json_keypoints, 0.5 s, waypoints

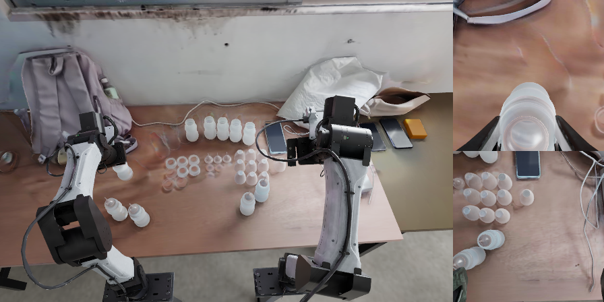R 267 -276 325, 48 -2 -88, 0 -100 2, 98. L 376 317 161, 37 9 -92, 22 -98 -1, 38. Camera -116 -43 933, 55 -2 -83, -5 -100 -1
{"right": {"points": [209.6, -273.7, 430.4, 267.2, -216.9, 323.8, 267.1, -335.1, 326.3]}, "left": {"points": [331.8, 306.2, 272.3, 382.8, 288.9, 161.3, 370.0, 345.3, 161.7]}}

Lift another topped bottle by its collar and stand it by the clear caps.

{"right": {"points": [209.7, -273.7, 430.5, 267.4, -216.8, 324.1, 267.2, -335.0, 326.5]}, "left": {"points": [324.6, 138.7, 292.2, 363.8, 100.7, 182.1, 378.5, 151.7, 182.5]}}
